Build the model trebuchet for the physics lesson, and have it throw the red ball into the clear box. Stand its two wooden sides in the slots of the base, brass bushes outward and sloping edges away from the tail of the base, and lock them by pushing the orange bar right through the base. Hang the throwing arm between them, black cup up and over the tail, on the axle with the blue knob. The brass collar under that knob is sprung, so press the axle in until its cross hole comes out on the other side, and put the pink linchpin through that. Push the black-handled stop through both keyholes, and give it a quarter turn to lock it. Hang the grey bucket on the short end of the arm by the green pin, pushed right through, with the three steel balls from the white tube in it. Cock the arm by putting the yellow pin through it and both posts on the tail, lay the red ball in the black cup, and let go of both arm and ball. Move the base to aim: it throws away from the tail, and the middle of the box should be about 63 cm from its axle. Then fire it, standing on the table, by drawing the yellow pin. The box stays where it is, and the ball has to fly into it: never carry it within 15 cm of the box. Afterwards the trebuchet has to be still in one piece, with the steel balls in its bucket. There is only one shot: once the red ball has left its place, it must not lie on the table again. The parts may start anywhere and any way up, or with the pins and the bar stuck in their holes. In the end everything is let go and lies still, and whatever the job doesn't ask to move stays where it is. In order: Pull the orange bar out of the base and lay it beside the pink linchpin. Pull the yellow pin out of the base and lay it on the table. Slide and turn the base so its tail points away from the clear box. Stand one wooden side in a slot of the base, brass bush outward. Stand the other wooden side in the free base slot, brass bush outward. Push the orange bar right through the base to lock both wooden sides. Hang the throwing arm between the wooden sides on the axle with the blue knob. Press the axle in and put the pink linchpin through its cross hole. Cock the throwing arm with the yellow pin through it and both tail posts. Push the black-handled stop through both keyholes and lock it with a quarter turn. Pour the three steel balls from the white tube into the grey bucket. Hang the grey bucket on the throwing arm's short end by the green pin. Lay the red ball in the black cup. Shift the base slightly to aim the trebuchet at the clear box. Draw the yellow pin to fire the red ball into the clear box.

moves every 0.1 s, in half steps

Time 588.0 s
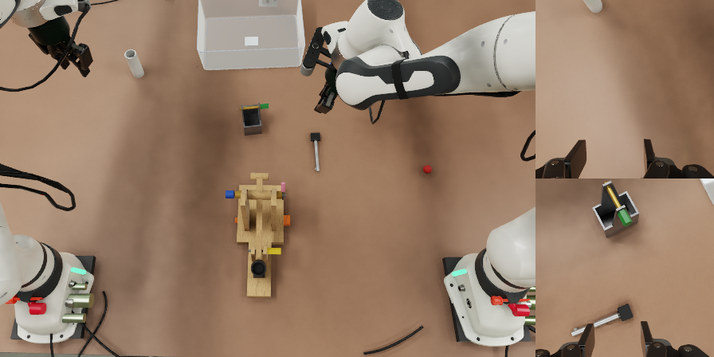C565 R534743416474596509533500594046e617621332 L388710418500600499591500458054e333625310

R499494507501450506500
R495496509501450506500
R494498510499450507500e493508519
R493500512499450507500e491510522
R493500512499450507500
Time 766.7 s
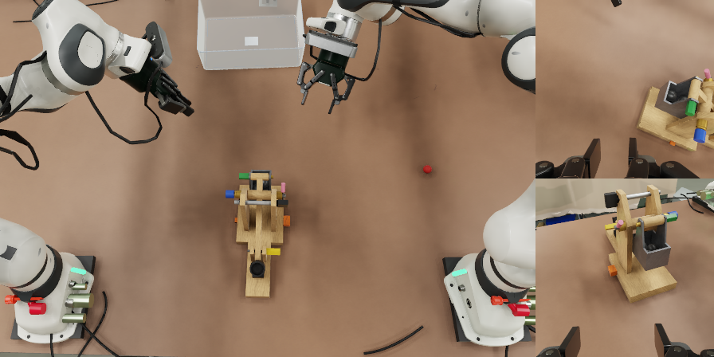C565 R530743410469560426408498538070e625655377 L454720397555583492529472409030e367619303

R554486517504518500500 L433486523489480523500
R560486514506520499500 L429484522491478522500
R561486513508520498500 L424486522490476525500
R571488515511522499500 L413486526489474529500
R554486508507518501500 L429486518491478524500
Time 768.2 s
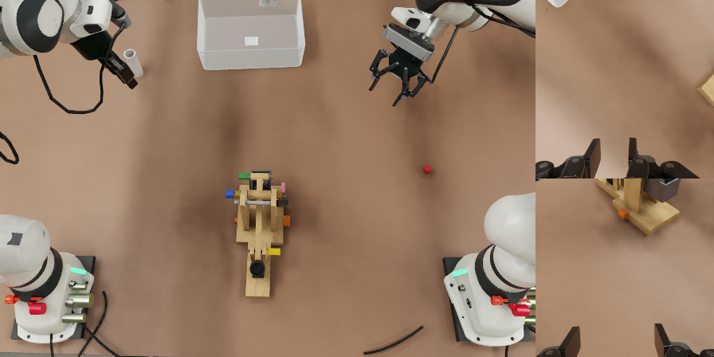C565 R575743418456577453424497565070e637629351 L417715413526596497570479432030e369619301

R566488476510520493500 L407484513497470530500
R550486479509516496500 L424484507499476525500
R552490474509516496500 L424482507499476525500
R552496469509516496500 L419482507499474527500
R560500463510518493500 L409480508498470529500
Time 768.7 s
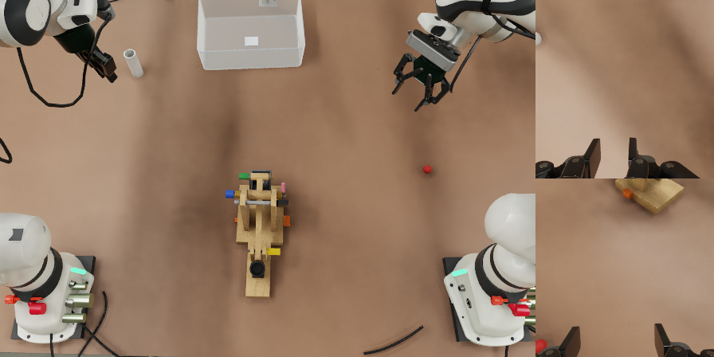C565 R590743415457582462431497572070e634622339 L405713416516599499580486442030e370620300

R539498471507514497500 L427482504499476525500
R539506466506514495500 L435482502499478522500
R540514463506516495500 L438484500499478522500
R547524458506518495500 L434484500499476522500e504502489
R548536456506516495500 L442484499500480520500e502502490
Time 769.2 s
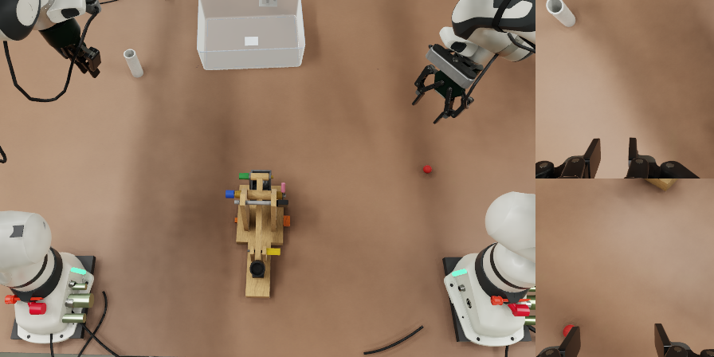C565 R602747408460586470438499578070e630619329 L395712418507600499587493451030e371620300

R544544453506516493500 L451484499500484518500
R540550453504514494500 L458486495501486515500
R518536467503510496500 L468488493500488513500
R513540472502510499500 L472488493499490512500
R510544473502510499500 L476488491499492512500
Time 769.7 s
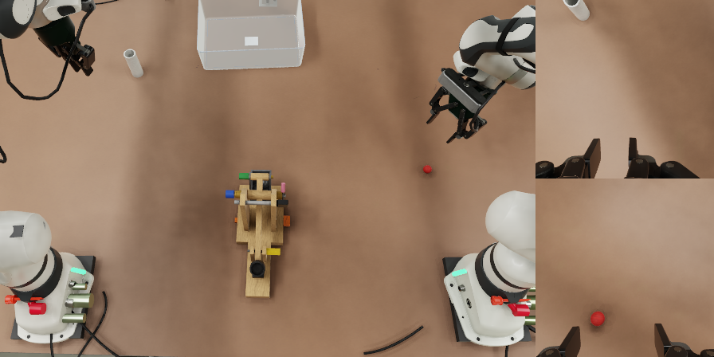C565 R612757399464589474443501582070e628618325 L392711419505600500589496455030e370620300

R510550473502510499500 L477490493501494511500
R505544478503508501500 L479490492501494511500
R499538485501508502500 L479490492501494511500
R495532489500506504500 L483490492500494509500
R491528495500506504500 L489492496501496506500
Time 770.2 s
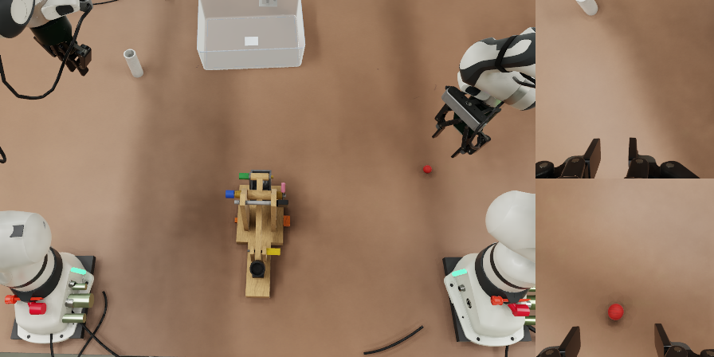C565 R618765393466591477446502584070e629618325 L389710418501600500590499457030e370620299

R488526499500506504500 L496496497
R485524501499506507500
R482522504499504507500
R480520505499504507500 L500504500
R479520508499504507500 L500504500
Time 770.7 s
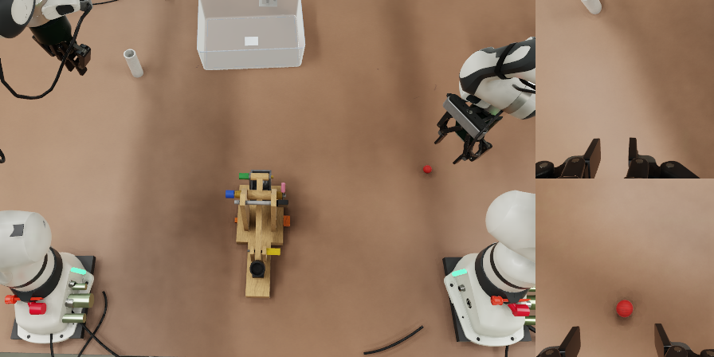C565 R620768391467592478448502585070e629618325 L389709418500600500591500458030e371620299

R479520508499504507500 L500504500
R477518508499504507500 L500504500
R476512511498502510500 L500504500
R475508512498502510500 L500504500
R474506515498502510500 L500504500
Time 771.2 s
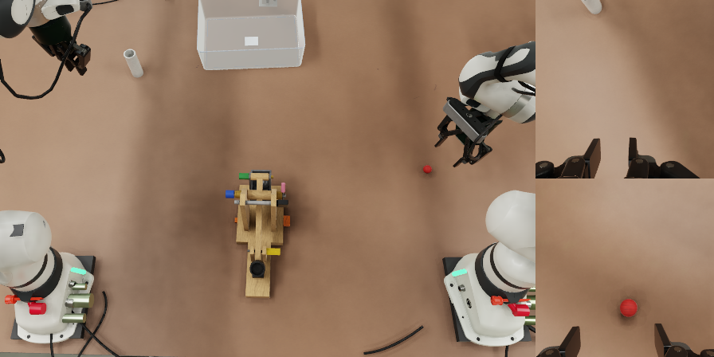C565 R620770390468592478448502586070e630618326 L389709418500600500591500458030e371620299

R474504515498502510500 L500504500
R475504516500502509500
R476504516499502507500
R481502516
R487500510
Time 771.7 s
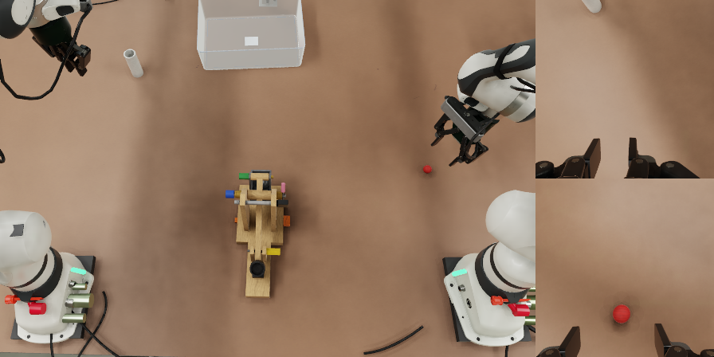C565 R618771391464591478449501586070e631619328 L389710418500600500591500458030e371620299

R494500507
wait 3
R501498497
R501498497
R501498497
R501498497
R501498497
R501498497
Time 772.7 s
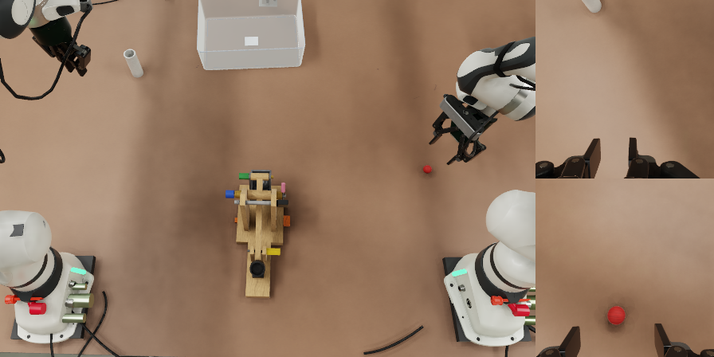C565 R617771392463590478449500586070e632619330 L389710418500600500591500458030e371620299

R503498496
R499510494499500498477
R497524493499500498477
R493544490499500498480
R490560487500500500490
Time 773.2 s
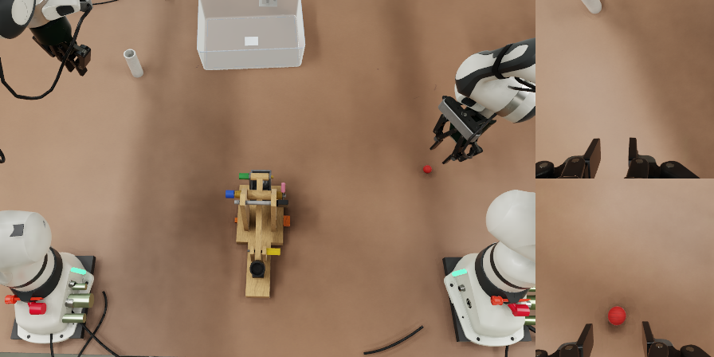C565 R617772392464591478450501586048e632619330 L389710418500600500591500458030e371620299

R488566488
R489560490
R488552493
R489544494
R489538494
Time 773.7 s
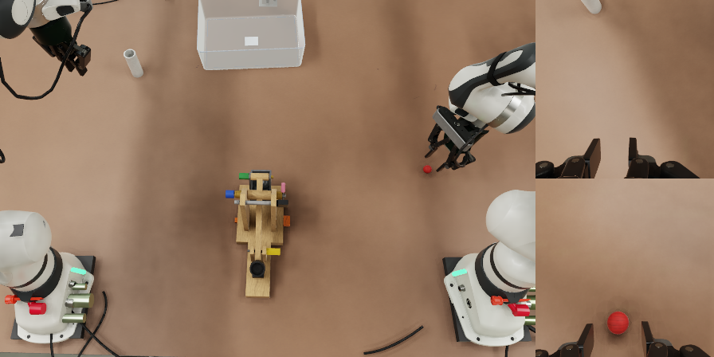C565 R615781390463590479451501587047e637622338 L389710418500600500591500458030e371620299

R491534495
R491532495
R494528496
R496528495
R496528495
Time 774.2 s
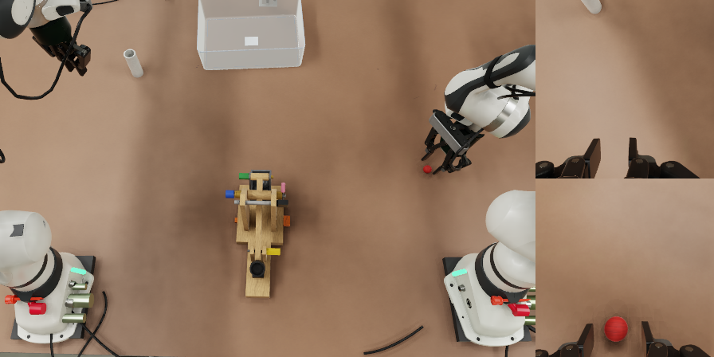C565 R614785390463590479452501587047e639624342 L389710418500600500591500458030e371620299

R497524495499494498500
R498520496499494498500
R501516497
R502514499
R502512499
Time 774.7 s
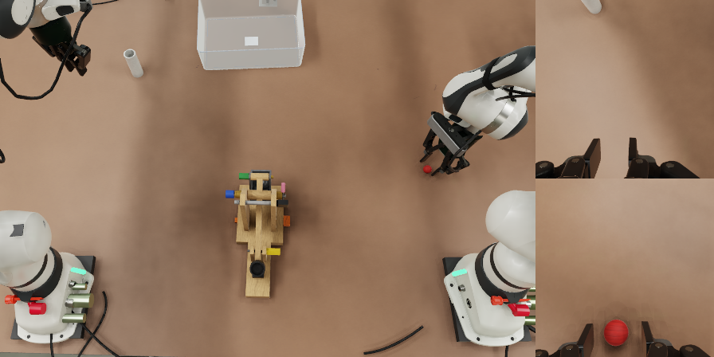C565 R613786389463590478451501587047e640624343 L389710418500600500591500458030e371620299

R502512499
R502510499
R500508500
R499504503
hold
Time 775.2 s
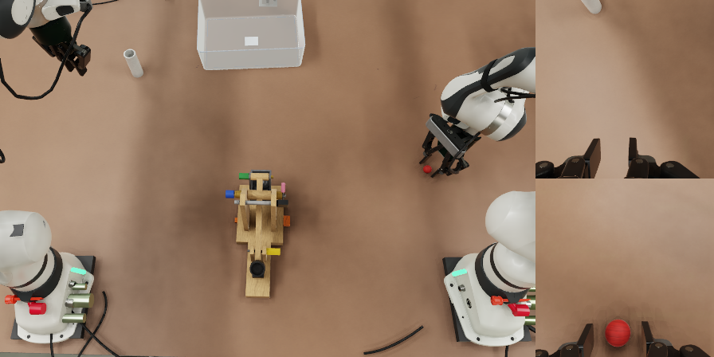C565 R613788389464591477449501586047e641625345 L389710418500600500591500458030e371620299

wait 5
R501498497
R500498496
R499498494
R499498494
R499498494
R499498494
R499498494
R499498494
R499498494
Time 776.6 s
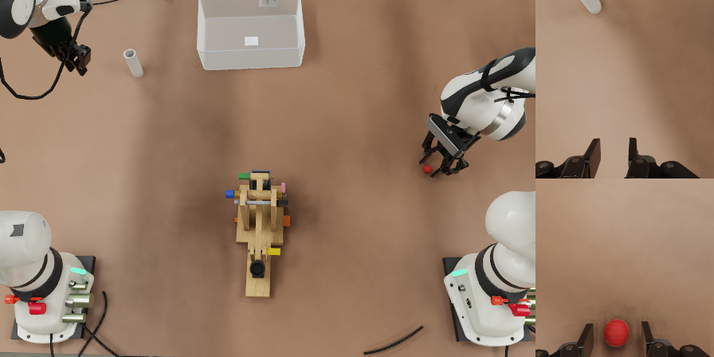C565 R613788389464590477449501586047e641625345 L389710418500600500591500458030e371620299

R500498496
R501496497
R499496498
hold
hold
hold
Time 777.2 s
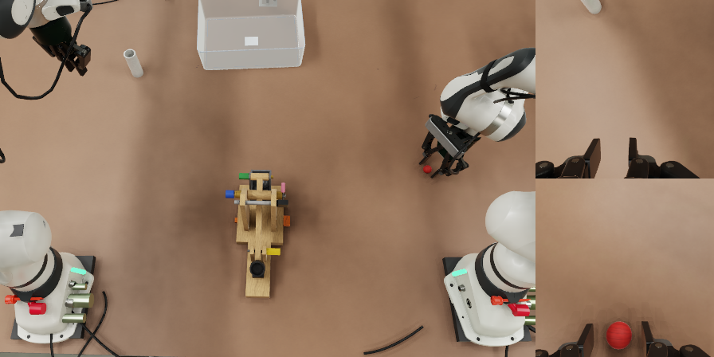C565 R613788388464591477449502586047e641625345 L389710418500600500591500458030e371620299

hold
R501500502501500502460
R500500500501500502460
R500500500501500502460
R500502500501500502465
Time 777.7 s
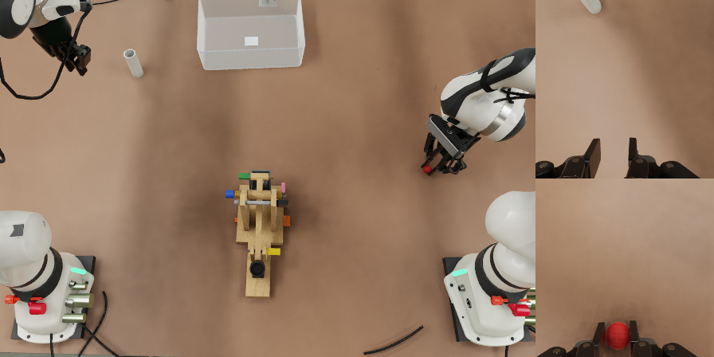C565 R613787388464591478450501586024e640625344 L389710418500600500591500458030e371620299

R503502501501498502474
R503502501500498500477
R503502501500500500477
R501500502500500500477
R501500502
R500502500
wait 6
R500494500
R500488500
R505468502
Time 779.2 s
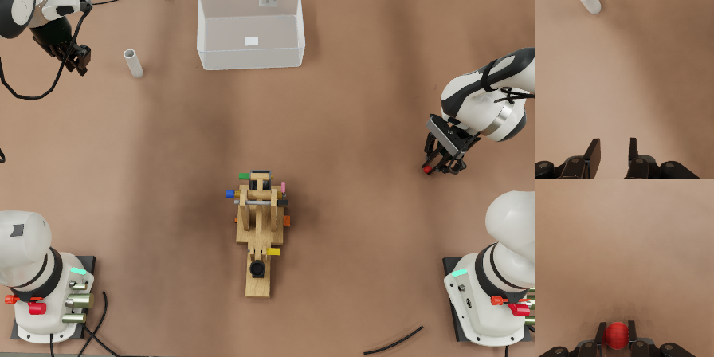C565 R613787389464591478449501586023e640624343 L389710418500600500591500458030e371620299

R509448505
R515414508
R519388511
R510366517499496498490
R500354520499492498490
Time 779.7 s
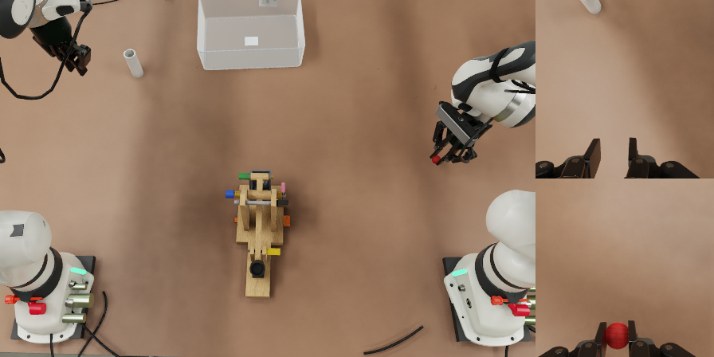C565 R616774391464591477448501585023e633620332 L389710418500600500591500458030e371620299

R471354518497486495490
R446360517497482493490
R414374510495476489490
R393386502495470485490
R391410494494470483490e475498452
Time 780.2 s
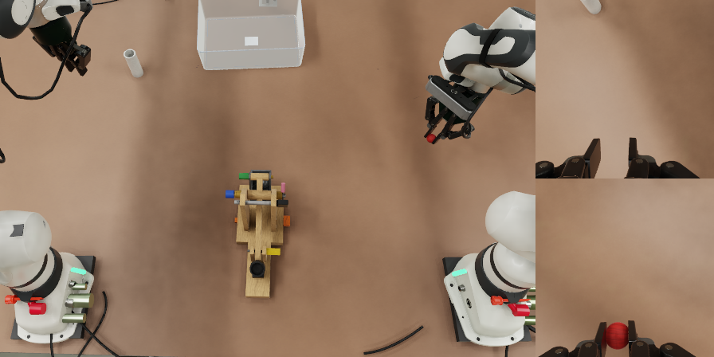C565 R604752394472592472436503577023e621617317 L389710418500600500591500458030e371620299

R397430489496472482490e488500470
R406444489494476483490
R438460491495484489490
R440468491495484489490
R432476488496482486490
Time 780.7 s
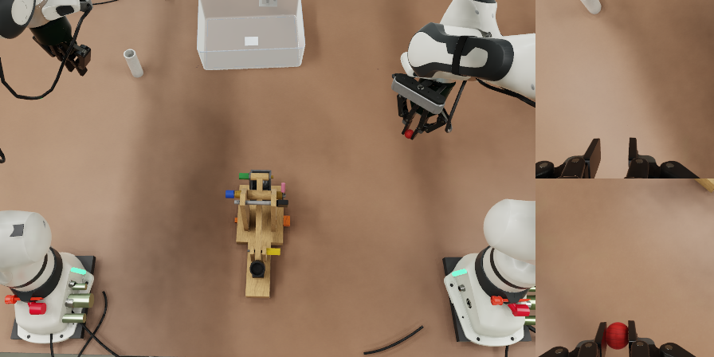C565 R588745393484594469425509566023e619617312 L389710418500600500591500458030e371620299

R417476484497480484490
R427480486497484488490
R425482482499484487490
R424486480498484486490
R414488476499482485490
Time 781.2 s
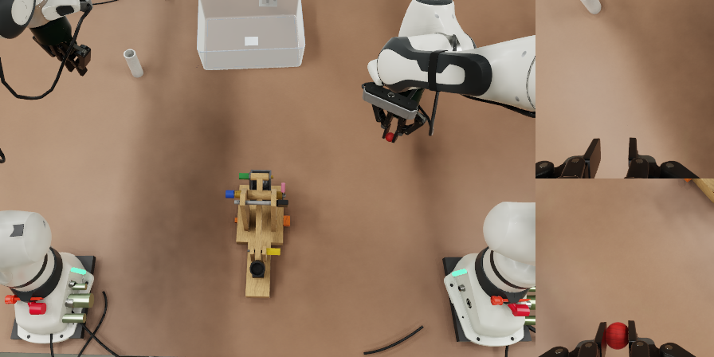C565 R575743389496595470418514556023e617618313 L389710418500600500591500458030e371620299

R429488480499486487490
R425490478500486487490
R425490476502484486490
R413490470506482484490
R429490476504488489490
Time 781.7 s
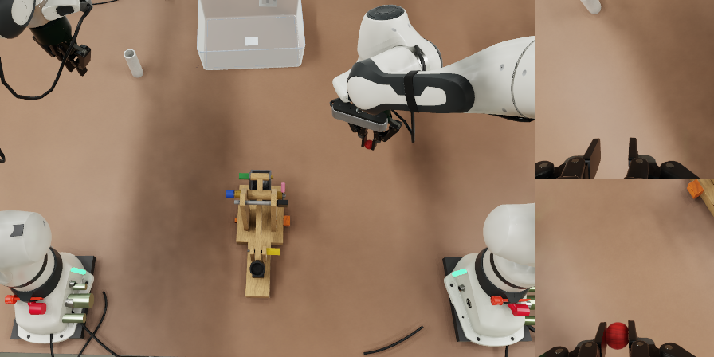C565 R561743383507596474413519545023e616618315 L389710418500600500591500458030e371620299

R427488472506488490490
R427486472508486489490
R417486468512484488490e500504538
R430486473508490489490
R427484468511490490490
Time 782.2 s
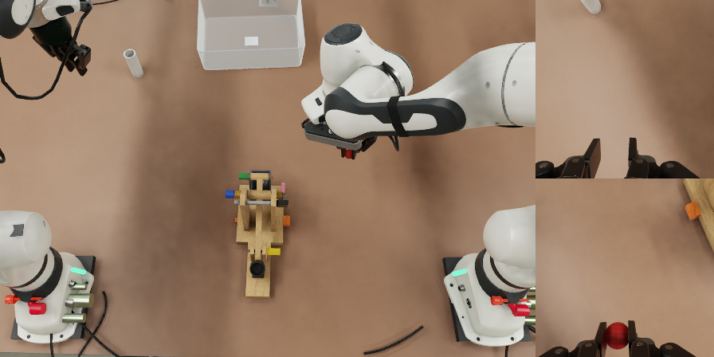C565 R548742377516597482410522537023e615619317 L389710418500600500591500458030e371620299

R429480467511490490490
R423476463513488490490
R437480470509492491490
R438474463512492492490
R439470460514492491490
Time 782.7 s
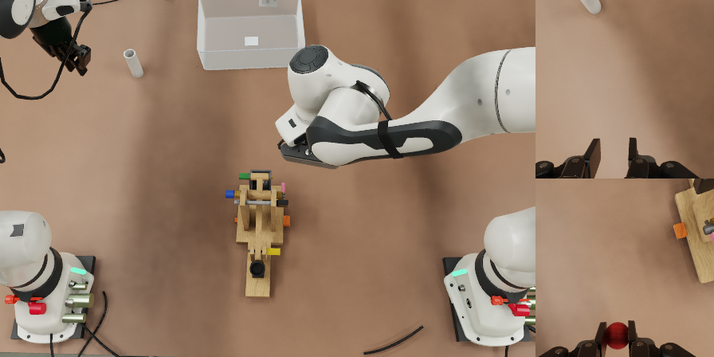C565 R537739370520598492407522530023e614619319 L389710418500600500591500458030e371620299

R432464455515490491490
R445468462512492492490
R445466458513492494490
R444464456515492495490
R439462449518492496490
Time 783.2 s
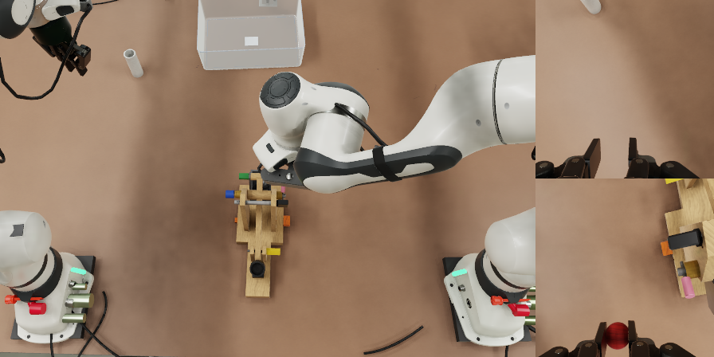C565 R526735361523597504405521524023e612619319 L389710418500600500591500458030e371620299

R450466459515496495490
R450464455516496497490
R449462453516494497490e484506508
R443460445517494499490
R455466455515496499490
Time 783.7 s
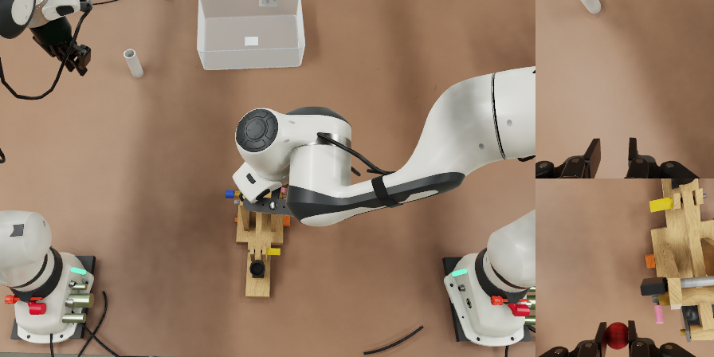C565 R516730350522596515404519519023e611620318 L389710418500600500591500458030e371620299

R455464455516496501490
R455462455518496500490
R451458448519496502490
R459464455516498501490
R459464451515498504490
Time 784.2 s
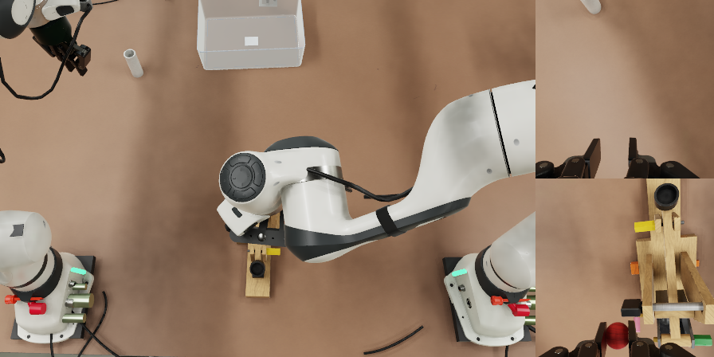C565 R508724340518595527402515514023e609620316 L389710418500600500591500458030e371620299

R457460447516498506490
R453456438519496507490
R464462451515498504490
R464462446516498506490
R463460445514498507490
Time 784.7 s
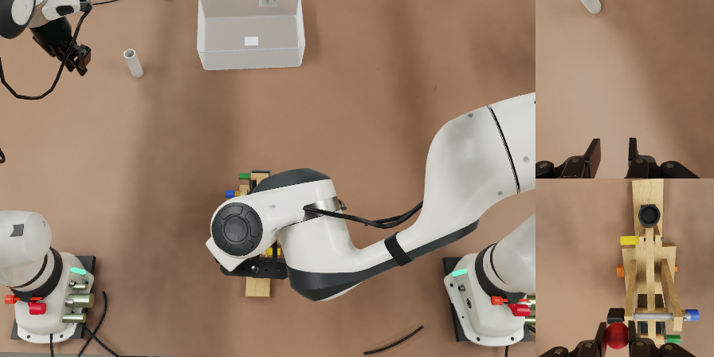C565 R502718328512592536401509509023e607621315 L389710418500600500591500458030e371620299

R459456435516498510490
R467464449512500507490
R469472444515500508490
R467482438516500510490
R471488452512502507490
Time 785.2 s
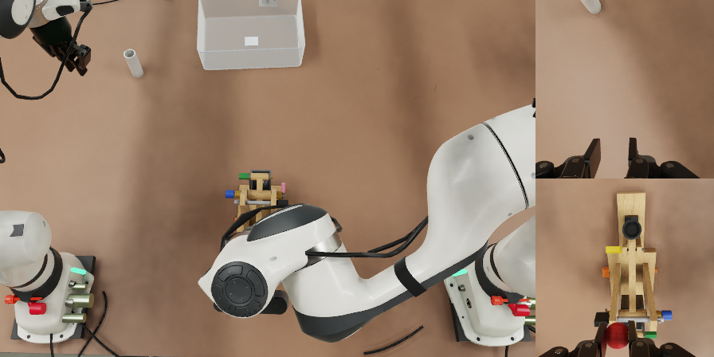C565 R496713316504589545400503504023e605621314 L389710418500600500591500458030e371620299

R475516456511502508490e463514511
R477542465508502507490e458518515
R482568480507504506490
R484590490504504505490
R486602498502504504490
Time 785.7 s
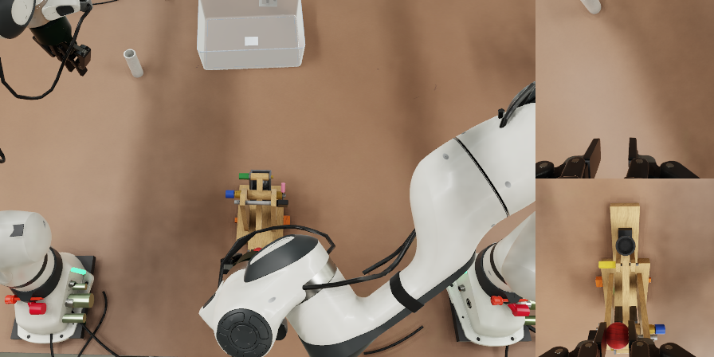C565 R495722310502587549400501502023e599624316 L389710418500600500591500458030e371620299

R486578502500504504490
R486578502500504504490
R486580502501504506490
R487592500503504505490
R488576499503504505490
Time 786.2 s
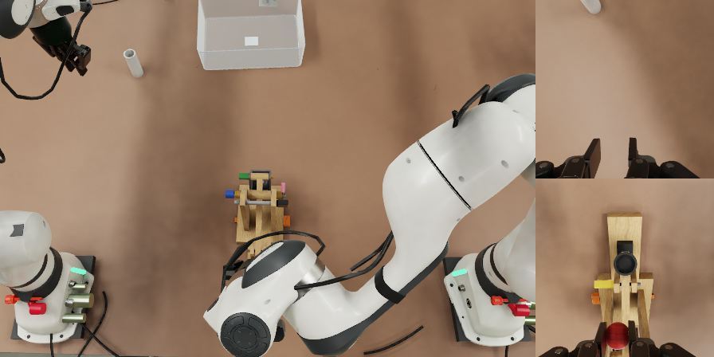C565 R495737311502588548400501502023e592628321 L389710418500600500591500458030e371620299

R488582499503504505490e458528509
R487582500503504505490
R487584501503504505490
R489572501503504505490
R489564501503504505490
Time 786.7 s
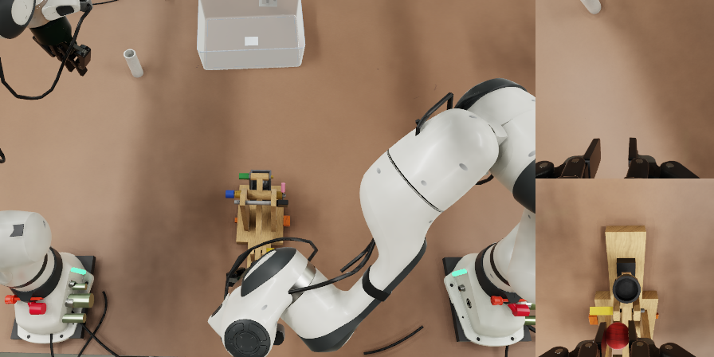C565 R495751310502588548400501503023e586633324 L389710418500600500591500458030e371620299

R487554501503504505490
R487546501503504505490
R487540501503504505490
R487534501503504505490
R487530501503504507490
